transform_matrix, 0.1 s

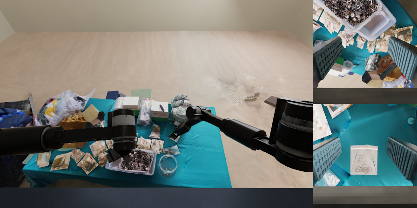R 627 -117 52, 23 36 -90, 85 -52 1, 65. L 406 155 255, 36 22 -91, -56 83 -2, 66. Base. Camera 109 -2 928, 66 0 -75, 0 -100 1
right matrix: 0.470 0.852 0.231 0.627 0.773 -0.524 0.358 -0.117 0.426 0.010 -0.905 0.052; gripper: 0.065
left matrix: -0.748 -0.556 0.363 0.406 -0.511 0.831 0.221 0.155 -0.424 -0.020 -0.905 0.255; gripper: 0.066
base: 0.000 0.000 0.000

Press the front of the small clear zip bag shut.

right matrix: 0.459 0.862 0.216 0.618 0.778 -0.507 0.370 -0.115 0.429 -0.002 -0.903 0.074; gripper: 0.071
left matrix: -0.748 -0.556 0.364 0.406 -0.510 0.831 0.221 0.155 -0.425 -0.020 -0.905 0.256; gripper: 0.084
base: 0.000 0.000 0.003
